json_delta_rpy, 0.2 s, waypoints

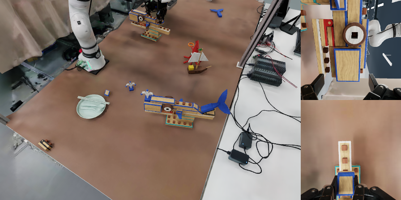R 295 0 176, 0 0 -100, -4 -100 0, 31. L 49 105 145, -24 -97 -1, 1 -1 100, 84. Camera 838 -1160 901, -28 50 -82, 88 48 -1

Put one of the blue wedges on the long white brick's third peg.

{"right": {"position": {"x": 2.1, "y": 4.7, "z": -16.1}, "rotation": {"roll": 0.1, "pitch": 0.2, "yaw": 0.2}, "grip": 0.00}, "left": {"rotation": {"roll": -0.1, "pitch": 0.0, "yaw": -0.1}}}
